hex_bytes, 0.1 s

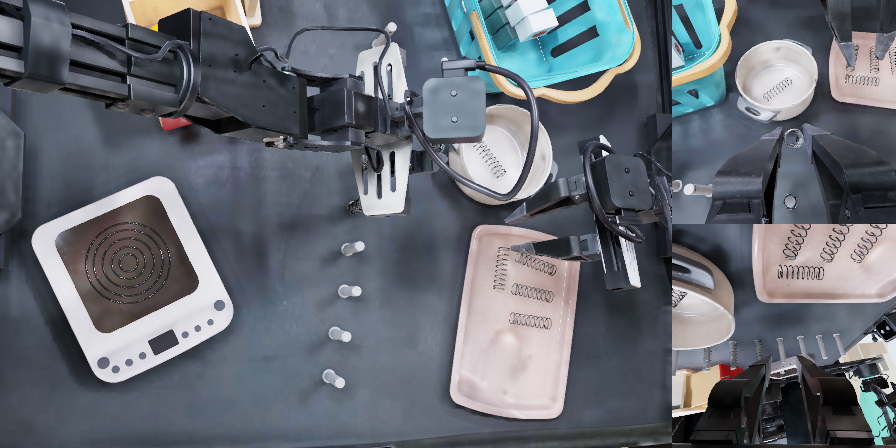R 340 613 61, -69 71 -15, 3 -17 -98, 24. L 239 591 144, 81 58 5, 4 4 -100, 13. Camera 715, 22 97 10, 98 -22 0

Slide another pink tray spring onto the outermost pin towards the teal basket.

87D86A7E97F789B85095F8047487ED8387857CAFFF
